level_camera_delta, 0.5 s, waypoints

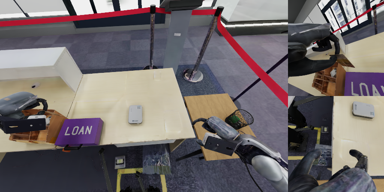R 210 467 138, -59 80 10, -7 -17 98, 61, tips 73 74 133, 63 152 132, 38 110 68, 21 117 74, -1 120 70. L -427 387 203, 6 98 18, -18 18 -97, 0, tips 53 -126 118, 40 -131 130, 17 -116 74, -1 -125 83, -22 -128 77. Camera 638, -3 82 58, 100 3 0

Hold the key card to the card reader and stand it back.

R500500500500500500503t500501500i500499500 L369538476484484505500t500500500i500500500m500500500
